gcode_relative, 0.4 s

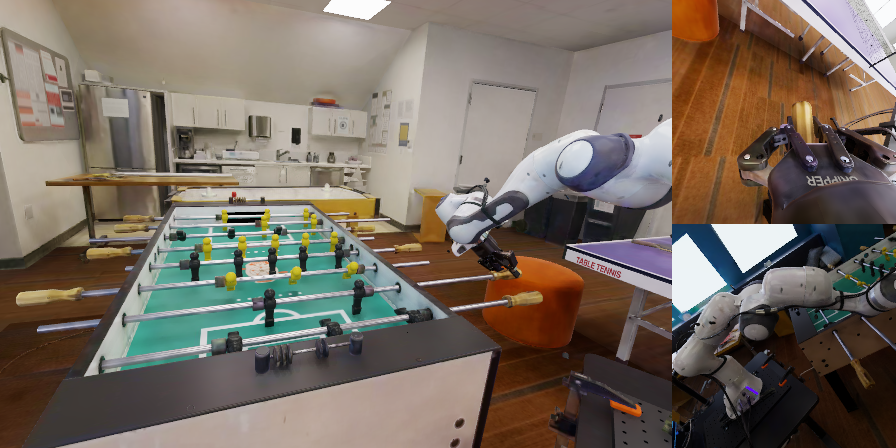R 412 -587 75, -65 -38 -66, -75 45 48, 37. Camera 263 575 481, 60 -76 -26, -78 -63 6

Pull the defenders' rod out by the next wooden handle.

G91 G1 X-0.4 Y0.0 Z0.1 A0.0 B0.0 C0.0 S17.7
